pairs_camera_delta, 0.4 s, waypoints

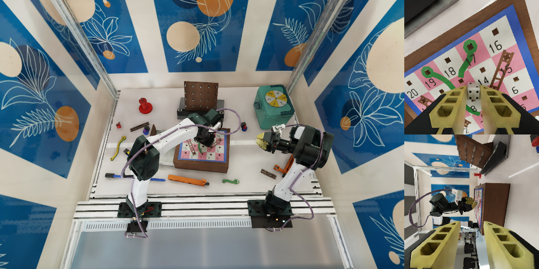R 272 23 931, -94 -25 25, 10 49 87, 36. L 21 33 968, 14 30 94, 84 47 -28, 19. Camera 973, -1 -50 -87

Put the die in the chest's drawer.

R: position x=-2 y=+2 z=-5 rotation rx=-1.9 ry=-0.7 rz=+0.3 grip=+1 | L: position x=-9 y=-19 z=-32 rotation rx=+0.1 ry=-0.1 rz=-0.4 grip=-19
